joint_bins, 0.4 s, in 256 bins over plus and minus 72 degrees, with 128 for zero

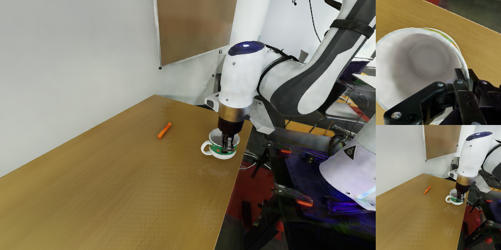R joints -17 10 14 -155 -31 160 18, 383 -8 99, -4 -13 -99, -14 98 -13, 6. Camera 422 396 480, 20 -78 -59, -96 -27 3

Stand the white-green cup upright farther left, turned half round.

133 125 135 122 123 135 99 1
